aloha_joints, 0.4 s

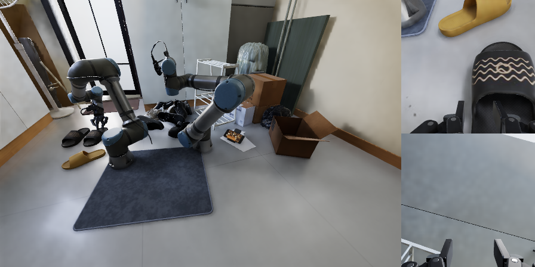R joints 125 -128 133 -182 -134 -103, 297 -130 563, 99 -12 -3, 6 26 96, 53. L joints -58 -119 -95 -96 110 216, 401 479 73, -71 0 -70, 15 98 -15, 38. Camera -847 3 700, 80 -25 -54, -30 -95 0
[-1.018, -2.077, -1.654, -1.684, 1.921, 3.762, 0.44, 2.189, -2.234, 2.321, -3.172, -2.338, -1.802, 0.60]

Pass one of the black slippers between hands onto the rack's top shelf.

[-0.998, -2.061, -1.758, -1.591, 1.935, 3.779, 0.43, 2.189, -2.234, 2.321, -3.172, -2.338, -1.802, 0.60]
